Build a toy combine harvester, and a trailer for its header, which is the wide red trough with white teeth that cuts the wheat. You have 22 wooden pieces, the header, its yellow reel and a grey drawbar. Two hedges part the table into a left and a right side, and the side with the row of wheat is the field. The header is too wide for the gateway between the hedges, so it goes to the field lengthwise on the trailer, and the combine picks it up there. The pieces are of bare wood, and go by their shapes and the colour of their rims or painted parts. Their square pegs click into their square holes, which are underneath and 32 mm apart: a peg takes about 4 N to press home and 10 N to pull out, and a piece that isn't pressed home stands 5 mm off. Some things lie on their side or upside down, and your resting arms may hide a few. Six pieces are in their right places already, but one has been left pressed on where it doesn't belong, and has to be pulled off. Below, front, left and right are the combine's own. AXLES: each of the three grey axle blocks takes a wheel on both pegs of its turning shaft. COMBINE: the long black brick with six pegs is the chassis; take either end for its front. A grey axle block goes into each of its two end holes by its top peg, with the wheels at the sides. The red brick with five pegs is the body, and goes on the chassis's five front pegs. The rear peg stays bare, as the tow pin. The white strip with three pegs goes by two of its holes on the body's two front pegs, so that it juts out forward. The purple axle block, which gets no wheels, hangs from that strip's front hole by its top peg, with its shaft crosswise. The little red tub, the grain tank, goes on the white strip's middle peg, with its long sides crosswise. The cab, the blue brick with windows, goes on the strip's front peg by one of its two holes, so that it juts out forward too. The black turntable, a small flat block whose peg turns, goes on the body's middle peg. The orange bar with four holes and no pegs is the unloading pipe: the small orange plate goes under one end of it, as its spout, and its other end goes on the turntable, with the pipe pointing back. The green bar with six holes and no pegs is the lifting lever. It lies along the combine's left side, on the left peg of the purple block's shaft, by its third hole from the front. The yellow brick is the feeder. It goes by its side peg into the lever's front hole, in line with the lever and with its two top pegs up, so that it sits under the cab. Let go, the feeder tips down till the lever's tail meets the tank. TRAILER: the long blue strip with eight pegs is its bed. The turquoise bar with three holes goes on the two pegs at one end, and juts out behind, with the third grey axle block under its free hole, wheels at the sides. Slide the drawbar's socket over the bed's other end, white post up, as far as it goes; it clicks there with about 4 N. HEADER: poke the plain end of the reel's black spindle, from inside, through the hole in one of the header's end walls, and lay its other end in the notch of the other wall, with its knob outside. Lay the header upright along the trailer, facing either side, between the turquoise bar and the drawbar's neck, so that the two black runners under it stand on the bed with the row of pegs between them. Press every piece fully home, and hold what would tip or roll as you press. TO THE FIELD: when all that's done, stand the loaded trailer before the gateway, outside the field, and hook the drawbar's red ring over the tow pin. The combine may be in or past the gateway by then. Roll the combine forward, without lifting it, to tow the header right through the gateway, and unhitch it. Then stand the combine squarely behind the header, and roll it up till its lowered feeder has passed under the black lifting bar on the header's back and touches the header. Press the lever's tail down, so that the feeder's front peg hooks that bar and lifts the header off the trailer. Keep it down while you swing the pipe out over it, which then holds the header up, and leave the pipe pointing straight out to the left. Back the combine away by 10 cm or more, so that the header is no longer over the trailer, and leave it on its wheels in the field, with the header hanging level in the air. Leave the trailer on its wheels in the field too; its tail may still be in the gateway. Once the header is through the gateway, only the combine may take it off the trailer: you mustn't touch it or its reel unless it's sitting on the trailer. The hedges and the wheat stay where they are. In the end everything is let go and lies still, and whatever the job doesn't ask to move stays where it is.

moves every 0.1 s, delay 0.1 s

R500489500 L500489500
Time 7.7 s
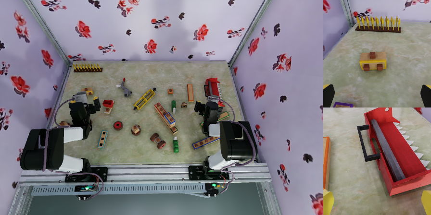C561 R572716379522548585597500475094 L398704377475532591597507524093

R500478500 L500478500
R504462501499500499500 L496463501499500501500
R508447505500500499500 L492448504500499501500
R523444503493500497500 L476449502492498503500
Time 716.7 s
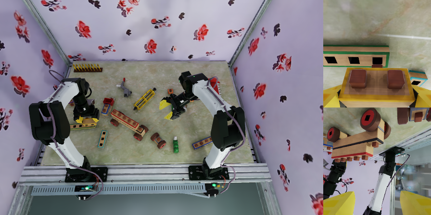C561 R503682345425557468543507410048 L406713346502595470599501511063

L500508503
L500508503
L500508503
L500507503
L499505503
L499503502
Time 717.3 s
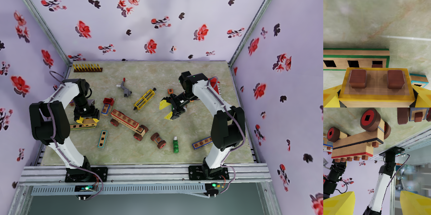C561 R503682345425557468543507410048 L406714347502596471599501511063

L499502500
L500502500
L500502499
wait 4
L499503500
L499504500
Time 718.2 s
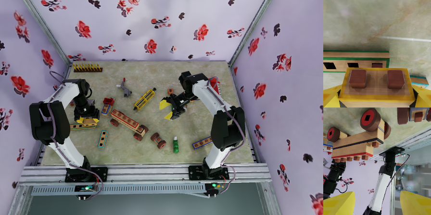C561 R503682345425557468543507410048 L406714347502596472599501511063

L499506500
L500507500
L500507501
L499507501
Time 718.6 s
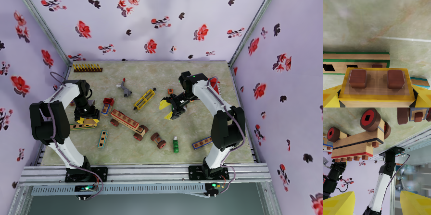C561 R503682345425557468543507410048 L406715347502596472599501511063

L499506501
L499505501
L500505501
L500505501
L499505501
L499505501
L499505501
L500505501
L500505501
L500505501
L499505501
L499505501
L500505501
L500505497
L500504493497500499490
L500504490496500499490
L501503486495500499490
L502503484494500499490
L502502482493500499490
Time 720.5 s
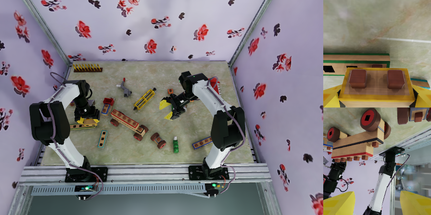C561 R503682345425557468543507410048 L406716347502596473599501511063

L502502481493500499490
L502502481493500499490
L502502481493500499490
L501501480492500499490
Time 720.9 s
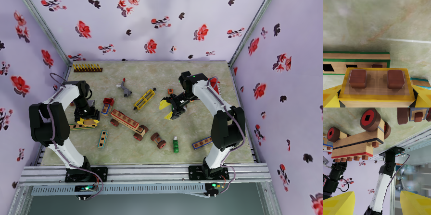C561 R503682345425557468543507410048 L406716346502597474599501511063

L501502483491500499490
L501502486489500499490
L501503490489501499490
L501504493488501499490
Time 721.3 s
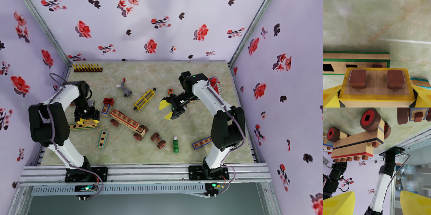C561 R503682345425557468543507410048 L406716346502597474599501511063

L500504494488500499490
L500505496490500499490
L500505499491500499490
L500506501492500499490
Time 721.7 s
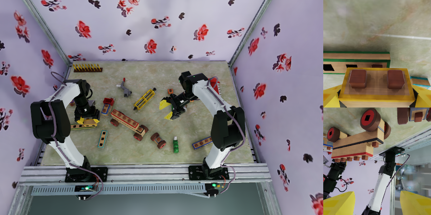C561 R503682345425557468543507410048 L406716347502595469599501511063

L500506501494500499490
L500506500496500499490
L500506500
L500506500
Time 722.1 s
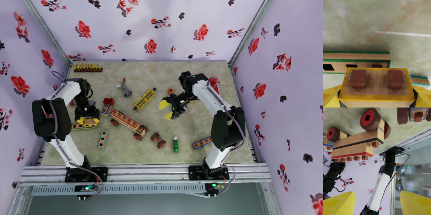C561 R503682345425557468543507410048 L406716347503594466599501511063

L500506500
L500506500
L500506500
L500506500
L500506500
L500506500
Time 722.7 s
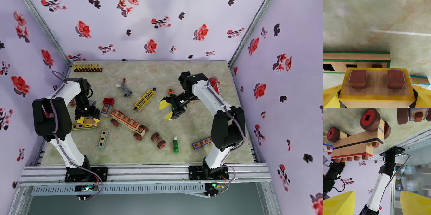C561 R503682345425557468543507410048 L406716347503594465599501511063

L500506500
L500506500
L500506500
L500506500
L501506500
L500502500
L500498500499500500490
L500494500
L500490500500500500490
L500491500
L500491500
L500491500
L500491500
L500491500
L500491500
L500491499
L500492498
L500493497
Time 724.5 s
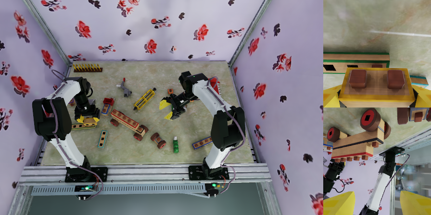C561 R503682345425557468543507410048 L406715348503594466599501511063

L500493497
L500493497
L500493497
L500493497
L500494497
L500496497
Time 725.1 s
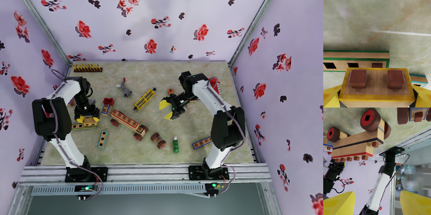C561 R503682345425557468543507410048 L406714348503594465599501511063

L500497498
L500497499
L500497500
L500498500
L500498500
L500498500
L500498500
L500498500
L500498500
L500498500
L500498500
L500499500505500500490
L500501500509500500490
L500503500512500501490
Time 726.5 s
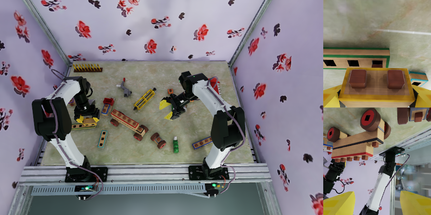C561 R503682345425557468543507410048 L406713347503594466599501511063

L499505502515500501490
L499506506512500500490
L499506508509500500490
L499506509506500500490
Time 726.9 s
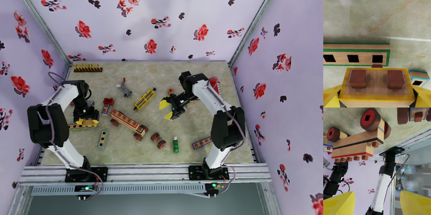C561 R503682345425557468543507410048 L406713345502596473599501511063

L499506506505500500490
L499506505504500500490
L499506504504500500490
L499505503503500500490
